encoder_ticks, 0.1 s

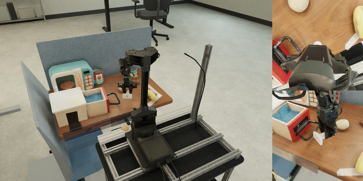R joints -5 0 36 -3 51 25, 248 -30 71, -1 0 -100, -48 -88 1, 18. Camera -517 258 652, 75 -33 -57, -40 -92 0
1995,2044,2455,2010,2632,2335,18

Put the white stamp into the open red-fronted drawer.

1992,2040,2448,2020,2639,2335,6
